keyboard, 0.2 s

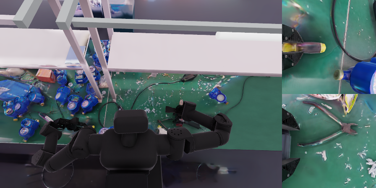R 318 1318 447, -10 100 1, 14 0 99, 61. L -452 1332 360, 58 81 7, 12 1 -99, 20. Camera 1355, 2 89 46, 100 -2 0

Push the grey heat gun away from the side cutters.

R> x1 L> x20
